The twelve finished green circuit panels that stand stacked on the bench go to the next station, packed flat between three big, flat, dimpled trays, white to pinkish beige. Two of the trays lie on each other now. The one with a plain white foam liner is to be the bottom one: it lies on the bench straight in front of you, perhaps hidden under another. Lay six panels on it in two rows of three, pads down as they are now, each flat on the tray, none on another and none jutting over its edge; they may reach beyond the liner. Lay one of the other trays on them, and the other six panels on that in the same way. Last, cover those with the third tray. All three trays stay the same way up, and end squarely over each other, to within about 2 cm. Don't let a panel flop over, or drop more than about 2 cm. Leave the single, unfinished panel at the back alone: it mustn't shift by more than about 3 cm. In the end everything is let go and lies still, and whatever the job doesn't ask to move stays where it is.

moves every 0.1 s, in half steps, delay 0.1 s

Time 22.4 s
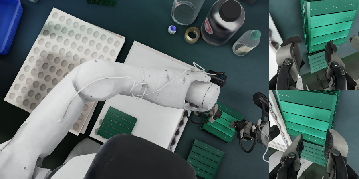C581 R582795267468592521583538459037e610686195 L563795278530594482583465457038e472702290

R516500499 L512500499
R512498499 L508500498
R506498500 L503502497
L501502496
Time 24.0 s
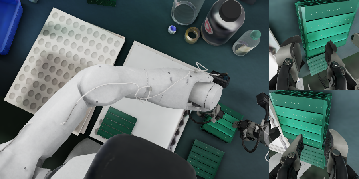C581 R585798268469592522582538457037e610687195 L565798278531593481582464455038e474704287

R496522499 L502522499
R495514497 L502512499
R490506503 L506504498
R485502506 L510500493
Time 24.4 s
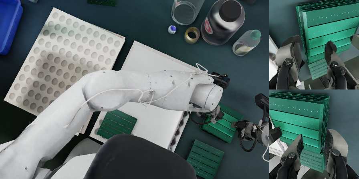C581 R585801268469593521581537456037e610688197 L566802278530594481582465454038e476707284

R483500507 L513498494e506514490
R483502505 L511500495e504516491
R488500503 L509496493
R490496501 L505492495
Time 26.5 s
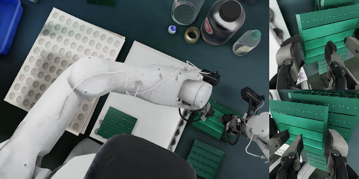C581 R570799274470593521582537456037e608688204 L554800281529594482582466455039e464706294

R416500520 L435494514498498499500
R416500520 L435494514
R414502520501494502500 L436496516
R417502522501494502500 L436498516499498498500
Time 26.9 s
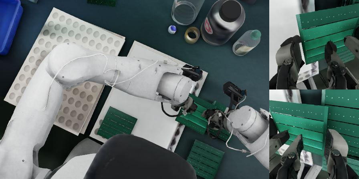C581 R556800278470593521583536457037e606689212 L540800285529594482583466456039e451704300

R416502520501494504500e482524540 L436498516
R416504520501494504500e480526541 L436500516
R414506520501494504500 L437500518499498498500
R416506520 L437502518
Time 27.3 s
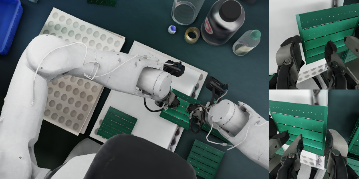C581 R543801282469593520583537459037e602693219 L527801289530594483584466457039e440702304

R419506521 L438500516
R419506521 L438500516498498499500
R419504521501496502500 L437500518
R417504522501494502500 L437502518
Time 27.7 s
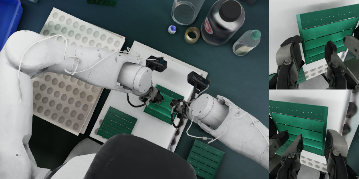C581 R527802286469593520584537460037e595697229 L511803294530594483584466459039e426700305

R417504522501494502500 L437502518499498498500e436496495
R417506522 L436502516e435496491
R419506521e457532537 L435502514
R421506521501496504500 L437504514498498499500
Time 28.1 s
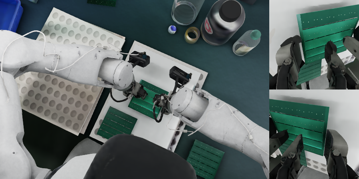C581 R513804291469593519585536461037e588701237 L497804298530594484585466459039e414698304

R423506520 L440504517
R449504510 L467500509
R460508507 L481504505
R463514508 L481508505
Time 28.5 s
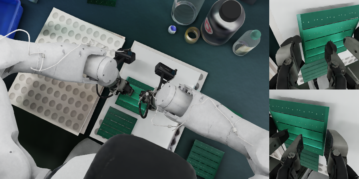C581 R504806294468593519585537462037e581706242 L488806301530594484585466460039e407697303

R466512505 L486510502
R480508502 L498510499
R493504498e493494506 L500504500
R498502494e497490505 L496502501
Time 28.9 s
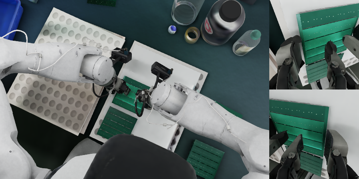C581 R501808295468593519585537462037e579707243 L485808302530594484585466460039e405697302

R504500493 L492500502
R508498491 L485500506
R508492491 L488490508
R505484495 L493482506
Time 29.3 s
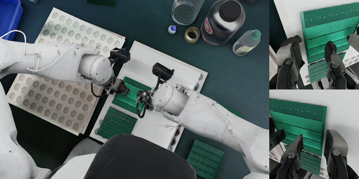C581 R503807294467592519585538462037e580705243 L483808302531593483585465460038e404697302

R501476496 L496472507
R501470496 L496468507
R499480496 L498478507
R499492498 L500490506
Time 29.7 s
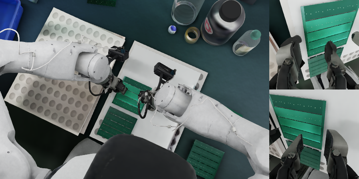C581 R503803293467592519585538463037e582703242 L483803302531594483585465460038e402695301

L499496504
L499496504
R497500497 L501496504
R497500497 L501496504
L501498504
hold
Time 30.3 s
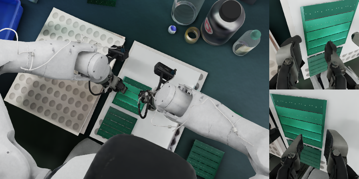C581 R503803293467592519585538463037e583702242 L483803302531594483585465460038e403694301

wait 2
R513500496 L514498498
R526498490 L527498492
R550498486 L549496484
R562496482 L560498479
R569496480 L570498476
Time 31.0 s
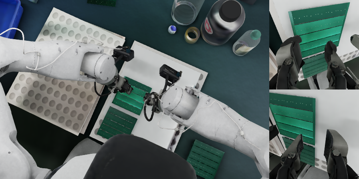C581 R511802290467592519585538463037e587700238 L491802300531594483585465461038e408695303

R569494480499504498500 L568498476500504500500
R569496478 L568496476
R567496479 L569496478
R567496479 L569498478
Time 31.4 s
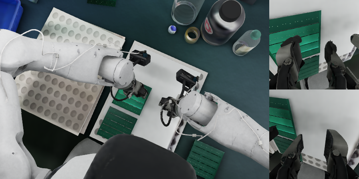C581 R525801286467593519584538462037e595696230 L505801297530594483585465460038e419698305

R567494481500504500500 L568498476501504498500
R569494480 L568498476
R569496480 L568498476
R569496480500504500500 L569496478
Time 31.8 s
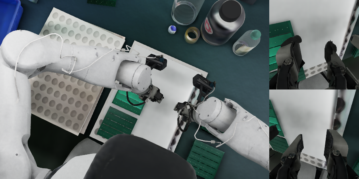C581 R538800282467592520584538461037e601693221 L518800293531594483584465458038e430701305

R567496479e527494449 L568496476500504500500
R567494479 L568498476
R567494481500504500500 L568498476e558520485
R569494480 L568498476
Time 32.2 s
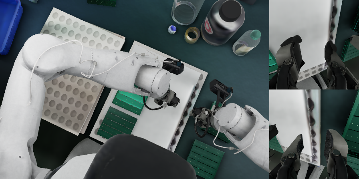C581 R551799277467592520583538459037e606691212 L532799289530594483583465457038e442703303

R569496480 L568498475498502501500
R570496482501504498500 L568496475
R572496482 L568496476500502500500
R571496480500504500500 L568496476
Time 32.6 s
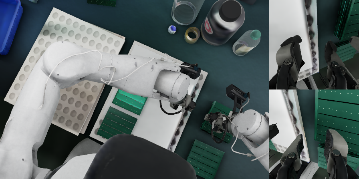C581 R564798273468592521583538459037e608689204 L545798285530594482583465457038e454705299

R570496482 L564498478500504500500
R545498491 L539500485
R538498493 L532500489
R537498490500502500500 L534502488
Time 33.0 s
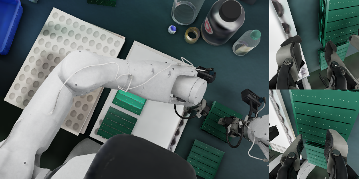C581 R574797270468592521582538458037e610689198 L555797282530594482583465456038e463706294

R540498488e505506474 L537500483
R533498491 L530502487
R526498495 L523502492
R522500496 L518502491
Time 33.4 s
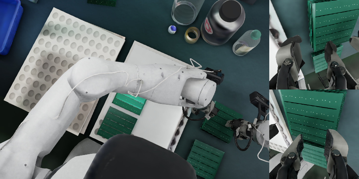C581 R580797268468592521582538457037e610689194 L561797281530594482582465456038e468706291

R520500496 L514502490
R518500497 L512502490
R517500495499502498500 L512504490
R517500495 L512504492
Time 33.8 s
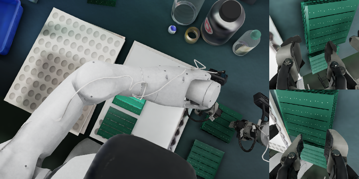C581 R583797267468592521582538456037e610689193 L564796280530594482582465456038e471706289

R515500496 L512502492
R510500499 L507502494
R506500500 L502504493
R504500499 L501504496
